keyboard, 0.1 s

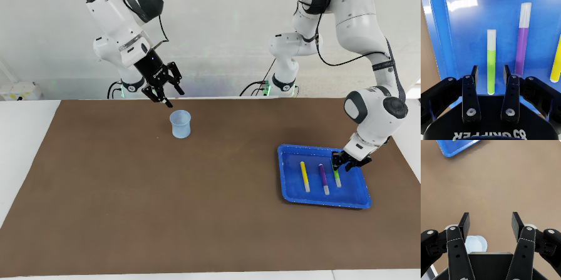R -108 552 575, 51 83 -22, -55 12 -83, 60. L 524 823 476, 0 100 0, -100 0 9, 43. Camera 878, 1 80 60, 100 -1 0

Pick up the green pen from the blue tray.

R> x1 L> f8 x1
